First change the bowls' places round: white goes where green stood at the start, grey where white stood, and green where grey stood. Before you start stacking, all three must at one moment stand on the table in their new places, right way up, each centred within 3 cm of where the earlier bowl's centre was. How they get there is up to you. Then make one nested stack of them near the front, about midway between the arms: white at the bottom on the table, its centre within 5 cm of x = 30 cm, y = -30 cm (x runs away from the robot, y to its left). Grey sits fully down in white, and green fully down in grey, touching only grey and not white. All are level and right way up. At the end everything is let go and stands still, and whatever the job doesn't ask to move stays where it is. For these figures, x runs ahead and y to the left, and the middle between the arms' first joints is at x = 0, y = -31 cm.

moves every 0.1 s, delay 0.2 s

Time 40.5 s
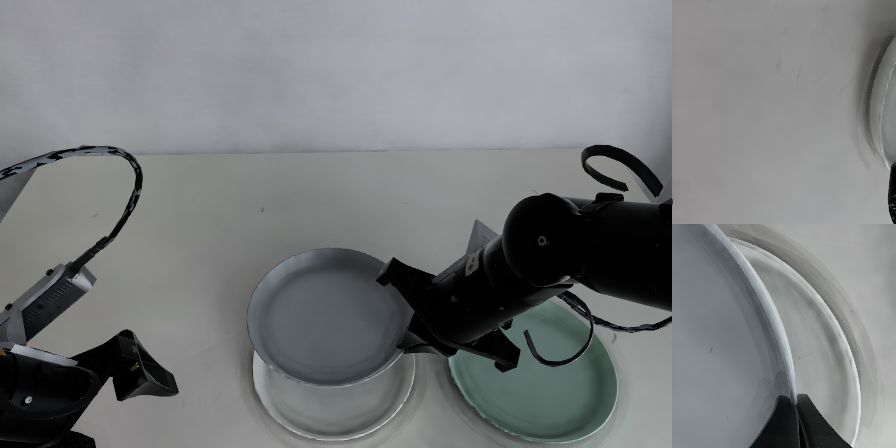C545 R514609317459589519580546461003 L450606299540589524578454542093

R497501499 L497503494497498498500
R497502499501500501498 L497503494497498498500
R497502498 L496503493497498498500
R497502497 L496504493497498498500
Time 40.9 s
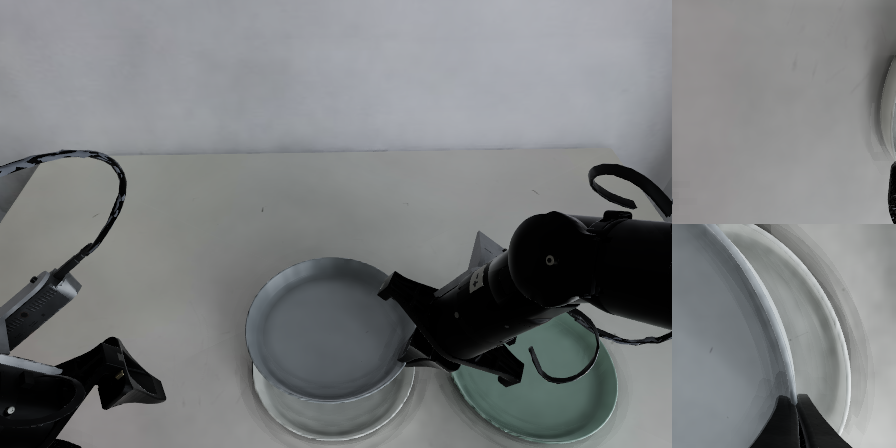C545 R514610314458589519580546462003 L447606297539589524578454542093

R497501500 L498504494497499498500
R497501503 L500503496497499498500
R497500505 L502503497496499498500
R497500505 L502503497496499498500
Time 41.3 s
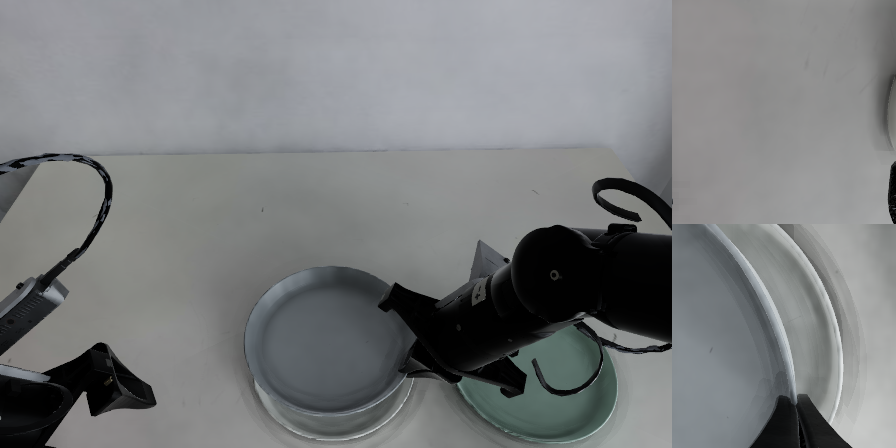C545 R514611312458589519581546463003 L446606296539589525577454543093

R497500505 L502503497496499498500
R498500505 L502503497496499498500
R498501505 L502503498497499498500
R498501504 L501503499498499498500
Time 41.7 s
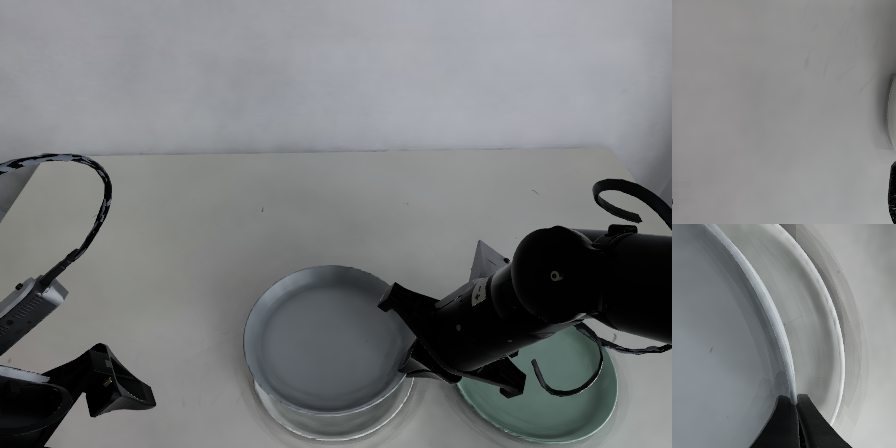C545 R514610312458589519581546463003 L446606296539589525577454543093

R499501503 L501502499
R499500503
R499499503
R499499502
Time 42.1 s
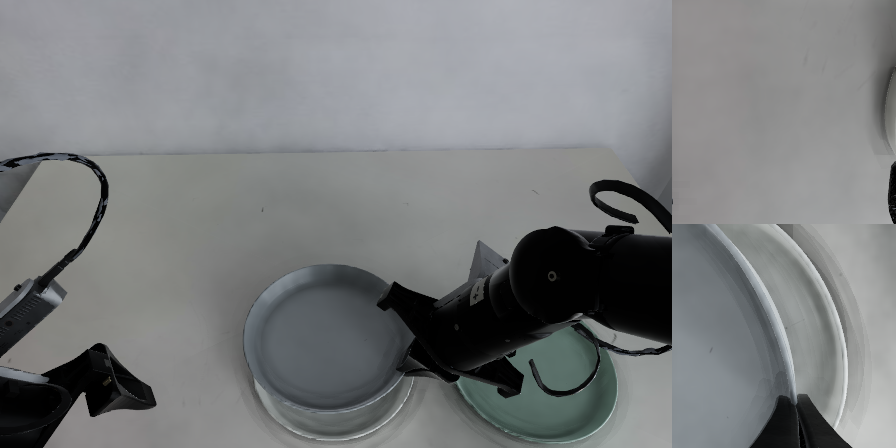C545 R513611313458588519580547462003 L446606296540588525576453545093

hold
hold
hold
R502505498
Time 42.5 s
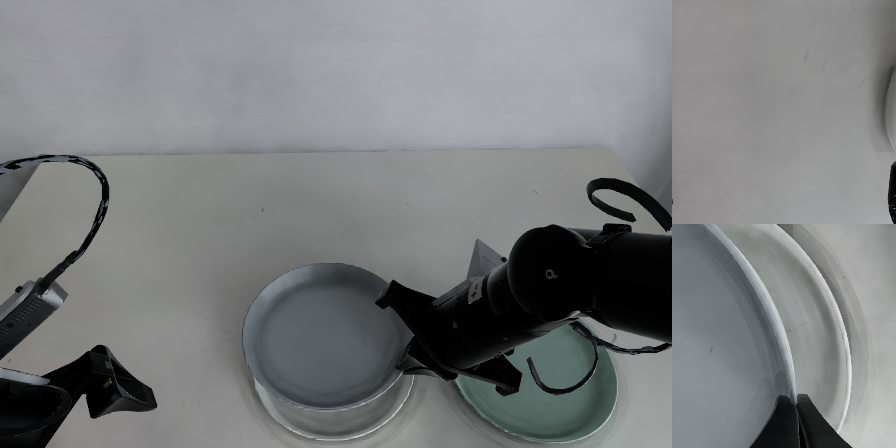C545 R513611313458588520580547462003 L446606295540588525576453544093

R503509495
R503510495
R504513493
R504513493
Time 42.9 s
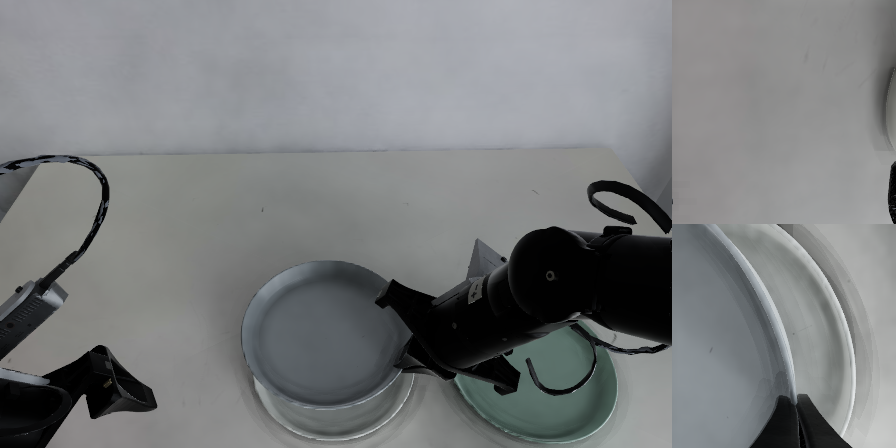C545 R513611313457588521579548463003 L446606295540588524576453544093

R504513493
R503513493
R503513494
R502514494
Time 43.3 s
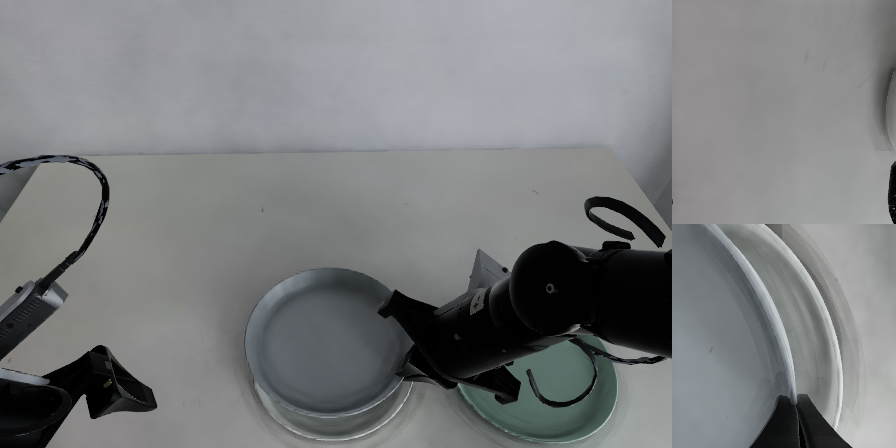C545 R513614313457588521579548463003 L446606295540588524576453544093

R502511494
R502508494
R502505494
R502505494
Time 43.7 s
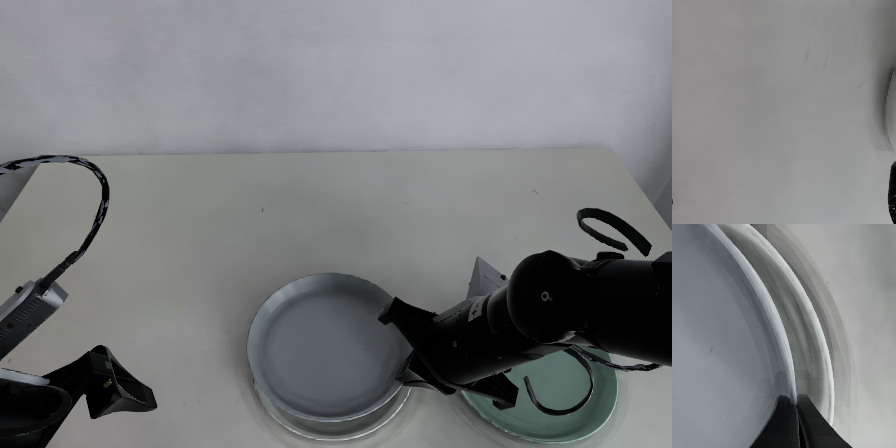C545 R514616313457588521579548462003 L446606295540588524576453544093

R502505493
R502505494
R501503496
hold
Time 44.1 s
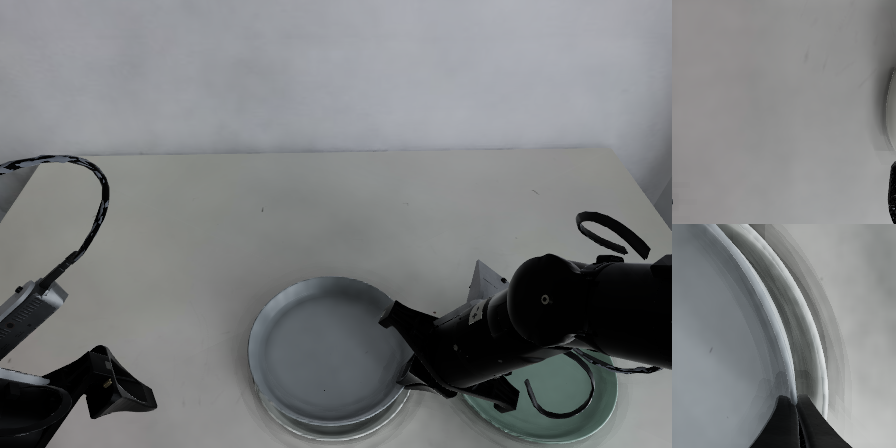C545 R514617312457588521579548462003 L446606295540588524576453544093

hold
hold
hold
R500500500500500500516
R500500500500500500516
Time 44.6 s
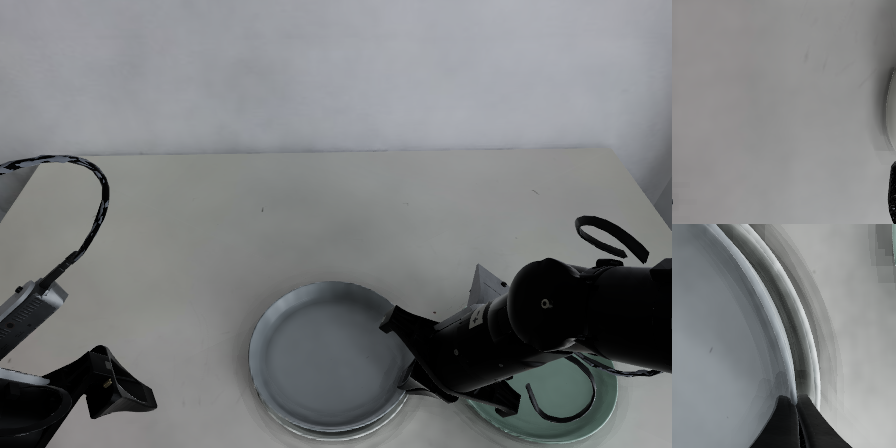C545 R514617311457588520580547463003 L446606295540588524576453544093

R500500500500500500512
hold
hold
hold
